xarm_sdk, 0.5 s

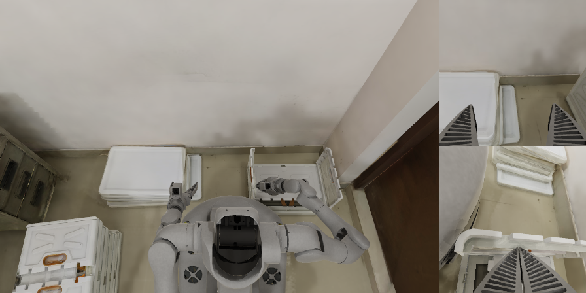R 417 -158 280, 33 46 -82, 92 4 39, 0. L 354 252 449, 79 -4 -61, -2 -100 3, 119. Camera -176 36 1725, 51 2 -86, 2 -100 -2
right.set_servo_cartesian([416.5, -158.3, 280.4, 154.6, -24.2, 103.6])
right.set_gripper_position(0)
left.set_servo_cartesian([353.7, 251.7, 449.3, 177.1, -52.3, 1.1])
left.set_gripper_position(842)

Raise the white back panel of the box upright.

right.set_servo_cartesian([418.1, -167.0, 283.4, 154.2, -24.4, 103.7])
